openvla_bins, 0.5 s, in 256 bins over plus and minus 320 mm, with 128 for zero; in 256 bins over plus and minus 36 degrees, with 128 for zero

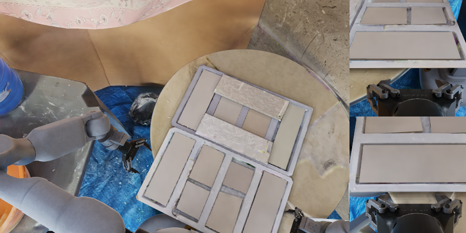R 402 415 1133, -31 20 93, 43 -84 32, 102. L -117 189 1221, 55 53 64, -42 84 -34, 101. Camera 1261, 0 -37 -93

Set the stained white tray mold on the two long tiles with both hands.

127 128 131 128 128 128 255 128 129 130 128 128 128 255
